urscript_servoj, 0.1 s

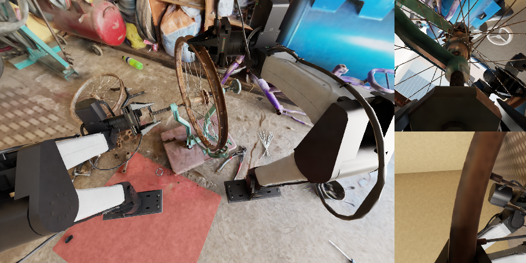R joints 4 84 72 14 -82 94, 328 -38 591, 7 100 0, -3 1 -100, 15. L joints 12 77 25 34 86 -109, 269 116 392, 27 -96 -2, 60 15 79, 66. Camera -60 -3 790, 51 -6 -86, -12 -99 0
servoj([0.0767, 1.4603, 1.2487, 0.2416, -1.4256, 1.6336]) # right
rq_move(217) # right
servoj([0.2138, 1.3512, 0.4337, 0.5876, 1.5034, -1.9079]) # left
rq_move(84) # left

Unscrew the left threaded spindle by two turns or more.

rq_move(255) # right
servoj([0.2206, 1.3581, 0.4239, 0.6157, 1.4867, -1.7598]) # left
rq_move(32) # left
